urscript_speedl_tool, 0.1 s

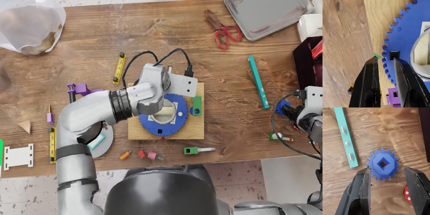R 398 673 167, 4 83 56, 100 1 -9, 37. L 14 622 219, 17 96 23, -16 26 -95, 18. Camera 737, 0 97 24, 100 0 0

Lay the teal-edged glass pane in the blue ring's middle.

speedl(in_tool([0.000, 0.000, 0.000, 0.00, 0.00, 0.00]), a=5) # right
rq_move(134) # right
speedl(in_tool([-0.171, 0.040, -0.046, 0.01, 0.05, 0.29]), a=5) # left
rq_move(200) # left
